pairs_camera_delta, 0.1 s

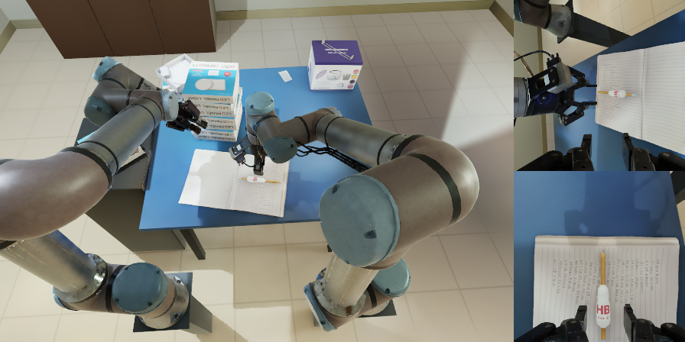R 12 -12 1035, 1 54 84, -14 83 -53, 42. L -183 -141 953, 75 43 51, -66 34 68, 35. Camera 974, -1 -53 -85

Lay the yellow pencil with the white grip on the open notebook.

done
